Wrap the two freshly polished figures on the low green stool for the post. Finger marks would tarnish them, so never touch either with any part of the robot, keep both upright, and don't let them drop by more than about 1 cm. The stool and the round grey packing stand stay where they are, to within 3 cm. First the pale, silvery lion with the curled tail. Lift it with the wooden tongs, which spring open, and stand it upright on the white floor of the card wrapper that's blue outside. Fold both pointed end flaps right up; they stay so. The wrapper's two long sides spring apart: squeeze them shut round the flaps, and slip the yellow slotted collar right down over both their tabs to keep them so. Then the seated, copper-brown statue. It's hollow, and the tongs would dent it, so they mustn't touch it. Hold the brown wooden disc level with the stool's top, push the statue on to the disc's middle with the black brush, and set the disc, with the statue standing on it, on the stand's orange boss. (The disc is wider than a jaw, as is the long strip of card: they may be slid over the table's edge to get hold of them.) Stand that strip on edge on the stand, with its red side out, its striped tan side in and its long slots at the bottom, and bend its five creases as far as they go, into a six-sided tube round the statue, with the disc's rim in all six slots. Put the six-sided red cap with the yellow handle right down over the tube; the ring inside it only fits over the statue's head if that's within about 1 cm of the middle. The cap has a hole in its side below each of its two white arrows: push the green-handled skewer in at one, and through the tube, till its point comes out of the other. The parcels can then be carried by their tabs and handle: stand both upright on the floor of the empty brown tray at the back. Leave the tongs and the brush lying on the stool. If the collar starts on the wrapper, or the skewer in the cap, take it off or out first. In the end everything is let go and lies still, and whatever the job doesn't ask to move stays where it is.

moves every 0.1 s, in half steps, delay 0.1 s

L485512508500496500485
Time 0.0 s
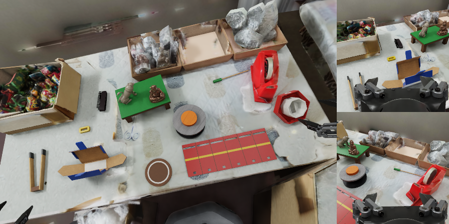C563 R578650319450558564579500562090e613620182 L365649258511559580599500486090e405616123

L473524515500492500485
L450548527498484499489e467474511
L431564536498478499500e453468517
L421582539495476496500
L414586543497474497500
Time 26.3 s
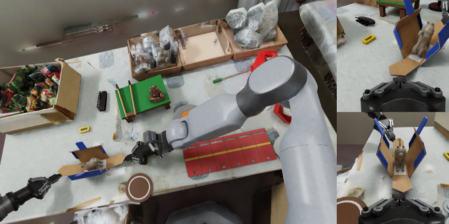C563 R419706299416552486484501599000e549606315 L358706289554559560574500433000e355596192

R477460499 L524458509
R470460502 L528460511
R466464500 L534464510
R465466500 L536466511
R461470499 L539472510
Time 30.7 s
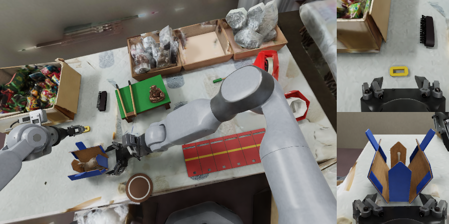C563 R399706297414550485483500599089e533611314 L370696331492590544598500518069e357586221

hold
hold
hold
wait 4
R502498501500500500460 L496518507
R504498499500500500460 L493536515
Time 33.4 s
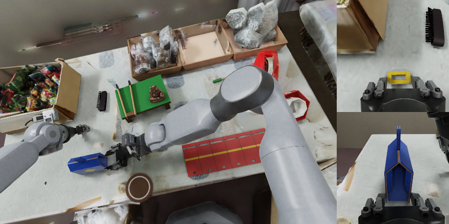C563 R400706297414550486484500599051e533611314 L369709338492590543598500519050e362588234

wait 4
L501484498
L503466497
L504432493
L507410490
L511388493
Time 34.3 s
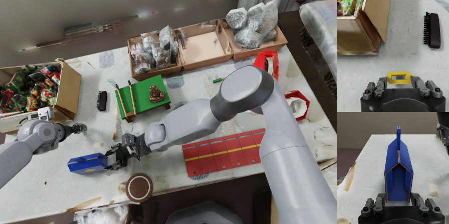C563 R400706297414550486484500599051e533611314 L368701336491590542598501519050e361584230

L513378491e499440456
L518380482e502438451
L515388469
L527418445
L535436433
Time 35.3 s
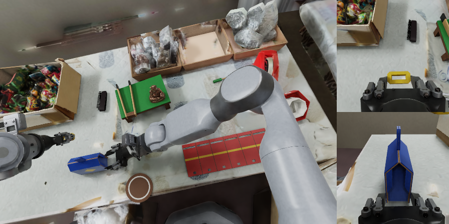C563 R400706297414550486484500599051e533611314 L380667311491590543598500519050e358574198

L546510422e498546429
L532506441
L528506456500504500490
L515500479
L511500493e502500494
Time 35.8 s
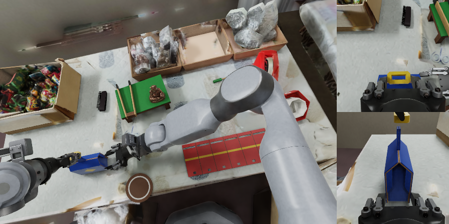C563 R400706297414550486484500599051e533611314 L387670296492590543598501518050e356586184

Le502490501
hold
hold
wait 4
L498506501
L498514501
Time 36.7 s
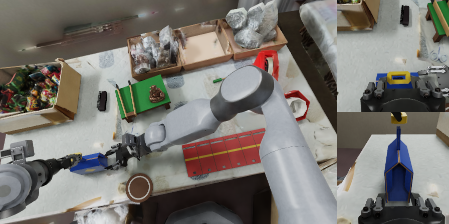C563 R400706297414550486484500599051e533611314 L388670296492590544599501517050e357586183

L496520499
L496520499
L496520499e503464509
L496520499e506454514
L493524496
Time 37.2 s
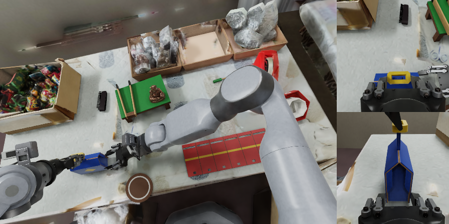C563 R400706298414550486484500599051e533611314 L389673296493589544599500516050e357582185

L494532492
R499500496 L493544488e506462523
L499534496e508452529
L497530495
L497530495
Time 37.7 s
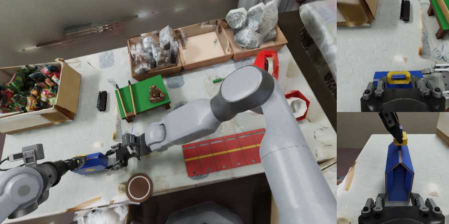C563 R400706297414550486484500599051e534611314 L388680296492589544599500517050e358574190

L497518497e504482514
L498506499e504482507
hold
hold
hold
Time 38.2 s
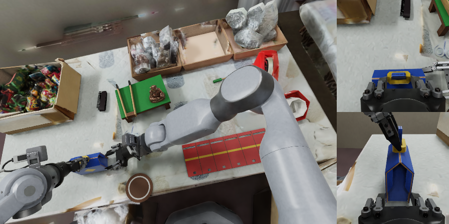C563 R400706297414550486483500599051e533611314 L388683296492590544599501516050e358571193

R499500502500500500525 L498502499501500498521
R499500502500500500525 L498500499501500498521
R502502501500500500519 L498500499500500500519
R502506499501500498505 L500500500500500500506
R504506499
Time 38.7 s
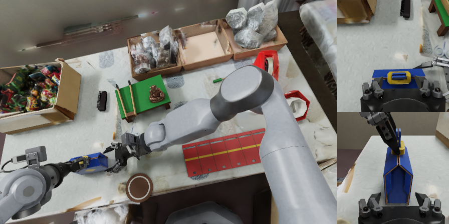C563 R399705298414549486484500599075e533611314 L388683296493590544599500517069e358572192

R505506497
R504506499
R504506499 L498482506
R504506499 L497466511
R504506499 L494452540e517446532
R504506499 L493448565503502503500e525428557
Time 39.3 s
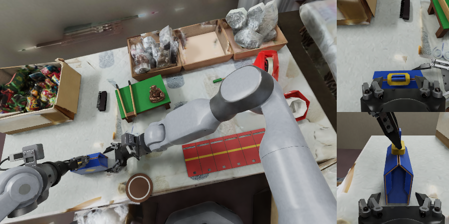C563 R399705298414549486484500599075e534611314 L388679297494590543599499517069e359570194

R522500502 L490482595507504504500
R540496506 L495524609508504502500
R547470510 L496548611506506502500
R544448505 L497548616508506502500
R503412497 L492548617508504502500
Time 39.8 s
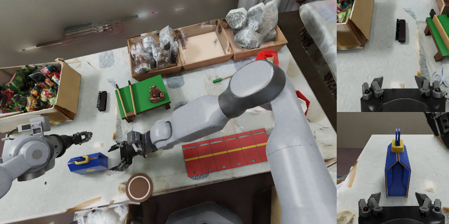C563 R406702299415550486484500599075e539607315 L388680322494587549599499513069e364561218

R464392489 L494546617508506502500
R444382485 L494544617508506502500
R449396489e494470500 L494544617508504502500
R465426492e502490501 L493540607508504502500e523556578
R475446494 L494536596506504502500e521556563
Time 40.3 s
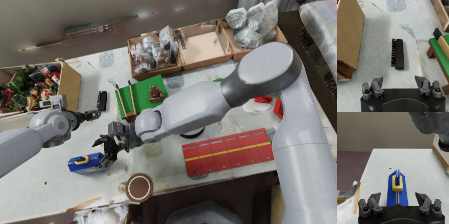C563 R398678297415550486484499599075e540595315 L388691351496583555600500507069e372568243

R492476500 L496528570
R496490499 L497518553504502501500
L496508528
Re506512502 L497504510
Re506512500
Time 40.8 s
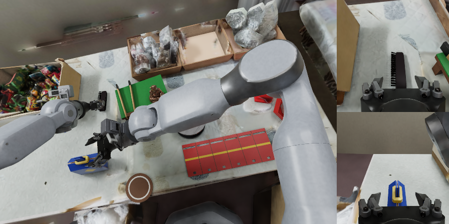C563 R396673297415550486484499599075e540594315 L387697364496582557600500506069e375577253

hold
hold
hold
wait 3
R488508498500500500460 L500514515500500500496
R474518496500500500460 L498528529
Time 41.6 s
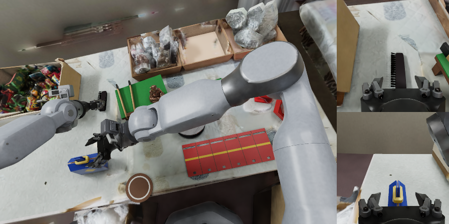C563 R396673297415550486484500599070e540596315 L387697365497582557600500505069e376578254

R462524495500500500466 L497542537500502500500
R457524496499500502485 L494548540
R461520497499500502495e468534497 L492544533
R468520497e474532496 L492538527
R482510499 L493520515
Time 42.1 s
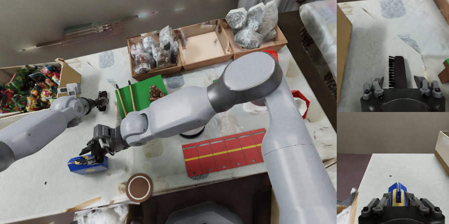C563 R387679295414550486483500599031e533601315 L387707373498582557600500504066e381586262

R492502500 L496506505
hold
hold
hold
hold
R498500499500500500470 L500500500500500500460
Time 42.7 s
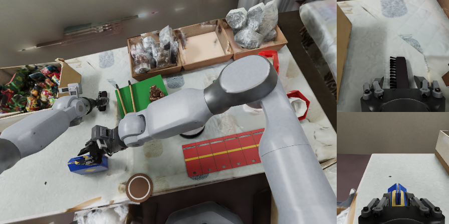C563 R386680295414549486484500599031e531603315 L386709374497582558600500504066e382588263

R500500500500500500470 L500500500500500500460
R500500500500500500481 L500500500500500500460
R500500500500500500494 L500500500500500500463
R500500500500500500494 L500500500500500500463
R500500500500500500494 L500500500500500500463
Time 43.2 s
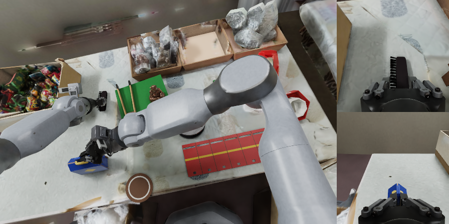C563 R386680295414549486483500599007e531603315 L386709374497582558600500504038e382588263

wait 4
R502480501
R504462501
R533438514500506500494
R562424525501510502494
R595420533501514502494
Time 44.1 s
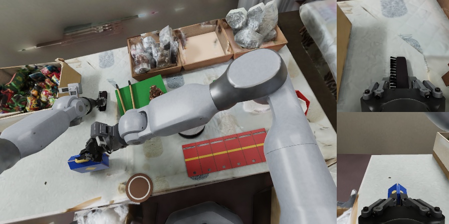C563 R391673297415551488486500599007e538599315 L386709374497582558600500504038e382588263

R610420531499516502494e633466490
R619426534499518502494e642474478
R619432534501518502494
R623448537501520502494
R628458540501522502494
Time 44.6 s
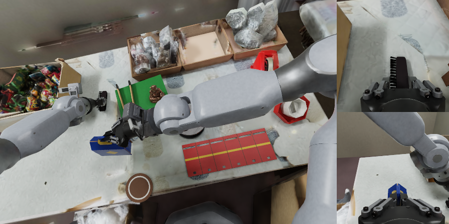C563 R420656308414550503503500600007e570590310 L386709374497582558600500504038e382588263

R633478544500522500494
R630482545500524500494
R632488548500524500494
R632486548501524502494
R630486554501526502494
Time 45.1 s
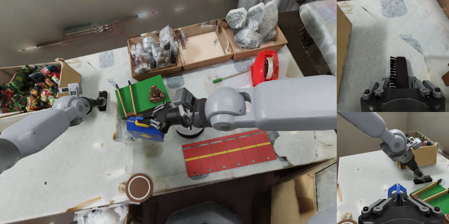C563 R454652320416550521524500597007e601589291 L386709374497582558600500504038e382588263

R628488555500526500494
R619488569500528500494 L500482500
R613486584501530502494 L501466498
R598486605501534502494 L511460470500488500490
R585488621502536501494 L524468442498476499490
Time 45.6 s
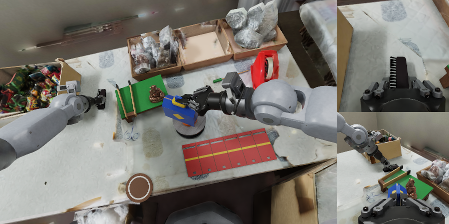C563 R485650338424550541548501588007e619593269 L386704374495581558600501507038e381585262

R560488635502536501494 L547486418499472498490
R542486644502536501494 L554496412501468498490
R519486646502534501494 L555506400499466498490
R508490648502534501494 L556504402497468497490e481508480
R497490649502534499494 L553502405499468498490e484516485
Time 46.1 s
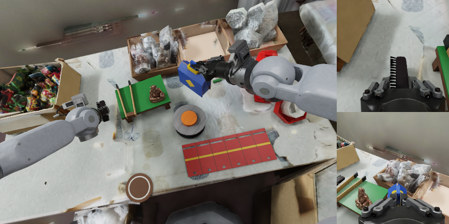C563 R496649372441551563573501568007e614591276 L393701354478581554593501536038e377580256

R493490648502534499494 L553504407499466496490
R491488648504532501494e421506583 L557510408499470498490
R495490651504532501494e416512577 L556508419498474499490
R496492651501534502494 L564516433497486497490e503540511
R496488651502534501494 L564520452499494498490e501548511
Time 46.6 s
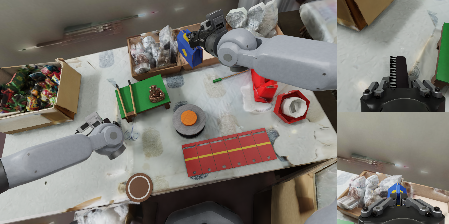C563 R494649408462551577590500544007e594590297 L404701333464581546579501561038e376583256

R497490649502534501494 L561526462
R500494648502534501494 L562526468
R504526614502526501494 L539526482
R508554584502520501494 L518528489e501536504
R514582544500512500494 L503516497e493530496
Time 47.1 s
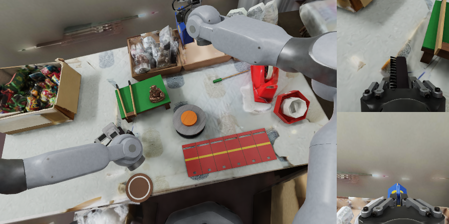C563 R492652440482550585598500521007e567595312 L416707325464582545578500563038e379591261

R507584517 L501508496
R509582505
R506582502
R501560502
R503542503
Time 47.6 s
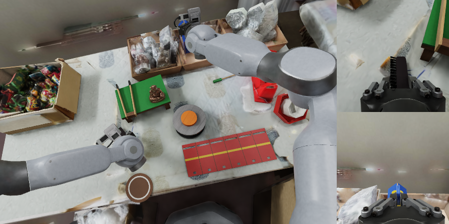C563 R493673443484551585598500518007e559605313 L417709325464582545578500563038e378594260

R503522505
R503520503
R503510503e491494502
Re493490502 Le495508496
Le495508496
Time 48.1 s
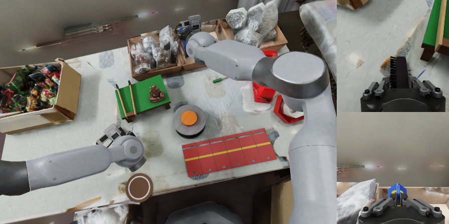C563 R493679443485550585598501517007e557608314 L417709325464582545578500563038e378594260

hold
hold
hold
R502500501500500500540 L500500500500500500523
R502500501500500500540 L500500500500500500523
R502500501500500500540 L500500500500500500521
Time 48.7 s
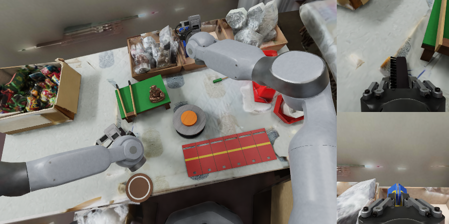C563 R493679443485550585598500518023e557607314 L417709325464582545578500563046e378595260

R500500500500500500532 L500500500500500500507
R500500500500500500519
R500500500500500500510
hold
hold
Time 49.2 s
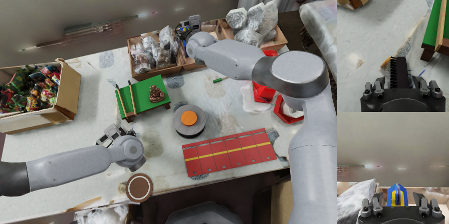C563 R493679443485550585598500518065e558607314 L417709325464582545578500563060e378595259

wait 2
R505490485 L507484492
R507482469 L513468483
R505468441 L523444465504508501500
R500464416500496500500 L524430447505518504500
R486468393498488499500 L504452432510542509500
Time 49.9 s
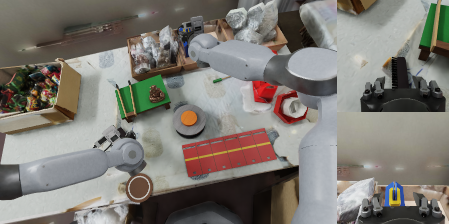C563 R496674436486550586599500517065e566603312 L419701321464581547580500560060e375591256

R479476381496484499500e573458474 L481476430512560514500
R471482372494482498500e565464471 L464502412509562517500
R470486370494480498500 L466502417512564516500
R469490367494480498500 L461508415510562516500
R471490368492480498500 L456508416510560516500e450478318
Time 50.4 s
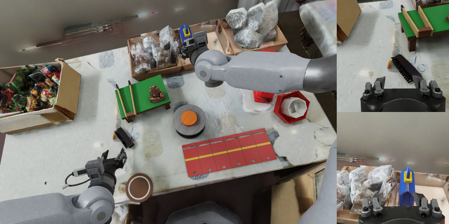C563 R492668407476553582596499529065e583594305 L414694307488568573599507509060e363580233

R469488367494480498500 L457506420513560519500e469480324
R472486371494480498500 L456506422515556519500
R471490368494480498500 L463508422519552527500
R472486371494482498500 L472508421523550534500
R466496369494482498500 L496516415526542539500
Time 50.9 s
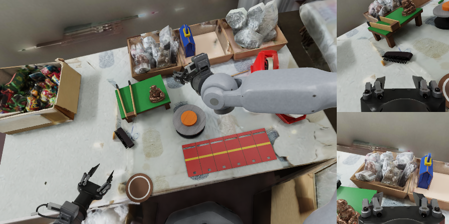C563 R486665375464557574590499544065e594591298 L408693289519554582586531459060e358574203

R461500371494482498500 L512516418533536543500
R449512376494482498500 L533520416537528543500
R441520382494484498500 L539520420539520543500
R429536389494486498500e449526539 L546518422541516544500
R425546396494488498500e429536548 L548518424543514544500
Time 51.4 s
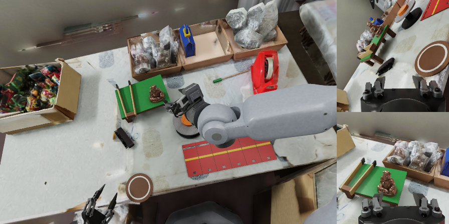C563 R474667346456561566583499555065e592591299 L416695269527533590549576457060e357590187

R414554410496492499500 L546522430545512545500
R411560421498494499500 L543528433544510547500
R409566429496494499500 L540552451539500543500
R411570436 L536574469535492538500
R410570440498496499500 L525568487524488526500
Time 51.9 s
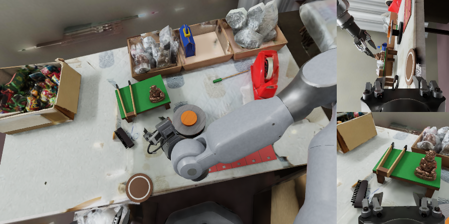C563 R453681326453563562580500560065e567602311 L430701254527506596510599491060e371618154

R410570440e363532518 L514556496514490517500
R420566447497498497500e370520509 L506526502507494506500
R426556453 L500512500
R448542470
R464534475
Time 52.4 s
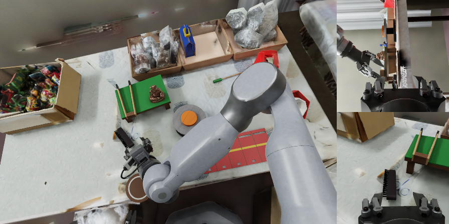C563 R432696313452564560578500562065e538611314 L432710253521500598500600500060e383634146

R484516491e470496497
R495508494e483486501
hold
hold
hold
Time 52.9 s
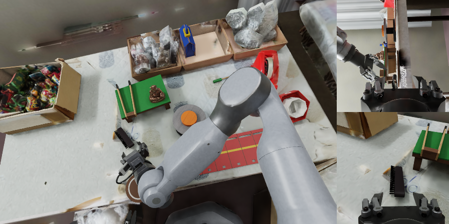C563 R429699311453564560579500562065e531612314 L432710253521500598500600500060e383634146

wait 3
R491512510 L504500514500500500470
R482526520 L507498527500500500470
R479538529 L509496540502500501479
R478542531 L512494545502502501495
R481536530e478508496 L511494541
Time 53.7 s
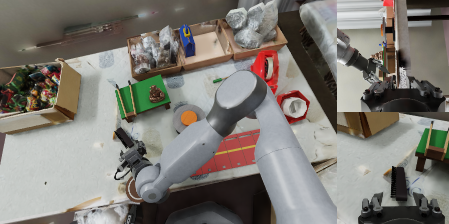C563 R425704315452564560578500562065e529614313 L433711258521500598500600500031e383636147

R484530526e478502496 L509494534
R490514518 L507498519
R499504510 L504496507
L504498499
L504498499
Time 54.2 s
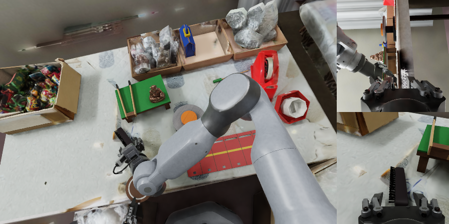C563 R422709319453564561579500562065e527615312 L434710264521500598500600500031e384639149

hold
hold
hold
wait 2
R501502498500502500460 L500500500500500500469
R501502498500502500460 L500500500500500500469
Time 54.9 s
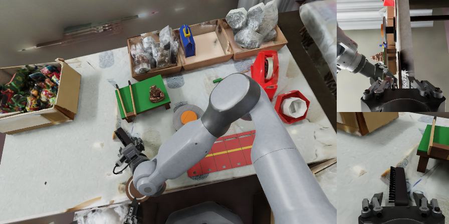C563 R422709319453564561579500562060e526615312 L435710264522500598500600500026e384639149

R501500498500500500460 L500500500500500500480
R499500502500500500463
R499500502500500500463
R501500502500500500463
hold
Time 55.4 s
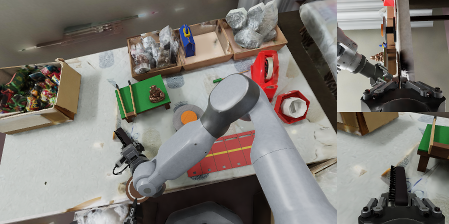C563 R422709319453564561579500562038e527615313 L435710264522500598500600500004e384639149

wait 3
R507484496
R516466490
R528434483
R540412477499496502490
R561404483499490502490
R580406491499486502490
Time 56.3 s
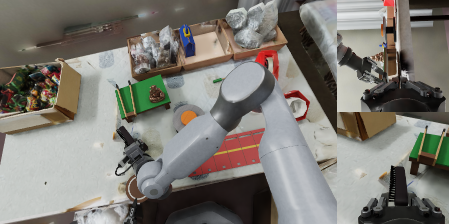C563 R430696316452565560578500563038e536606314 L435710264522500598500600500004e384639149

R594412501501484502490
R599420505502480501490
R606440521500478500490
R610454537500478500490e689446427
R616478553500480500490e680470408 L500482500
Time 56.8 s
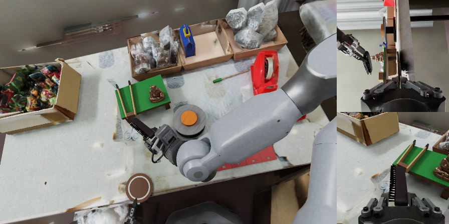C563 R454678318442564550565500576038e572587308 L435710264522500598500600500004e383638149

R611492562502478501490 L500464500
R614502574502480499490 L498430501
R614504580502482501490 L499406504
R610504585502478501490 L516400530502498499497
R608506591501476498490 L534408554501496498497e498482493
